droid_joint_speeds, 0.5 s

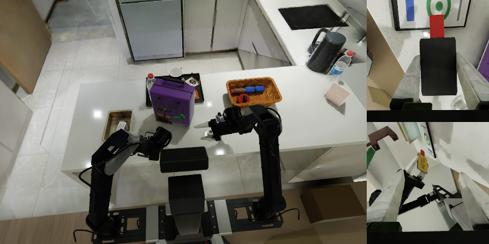R joints 10 130 -54 -23 60 57, 377 -102 99, 13 91 -39, -36 -32 -88, 70. L joints -43 119 -57 3 25 -117, 328 122 78, 51 5 -86, 85 -19 49, 45. Camera -155 9 1018, 55 -3 -83, -9 -100 -2

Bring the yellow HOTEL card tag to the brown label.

[-0.04, -0.02, -0.02, 0.06, 0.02, 0.47, 0.29, -0.20, 0.47, -0.21, -1.06, -0.06, -0.36, 1.00]
